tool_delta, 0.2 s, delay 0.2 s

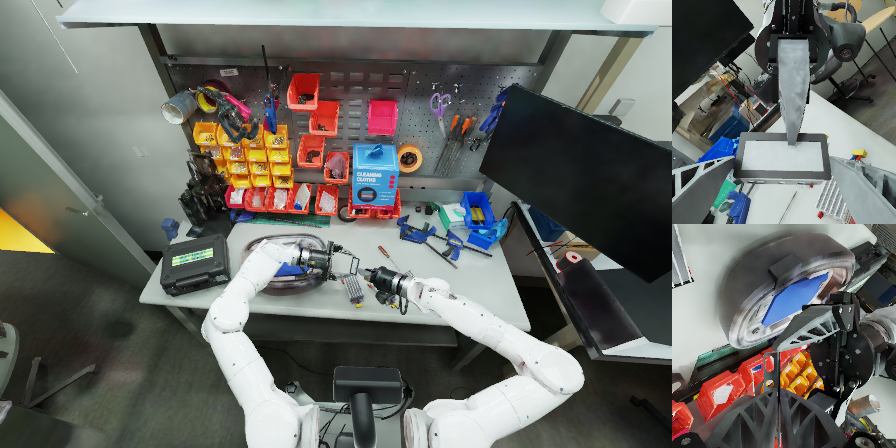R 80 894 583, -75 35 56, -64 -63 -45, 2. L 53 904 601, 98 18 -9, -19 70 -69, 63. Camera 1112, 0 75 66, 100 0 0

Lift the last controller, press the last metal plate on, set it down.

R499500500500500500498 L500501500500500500498
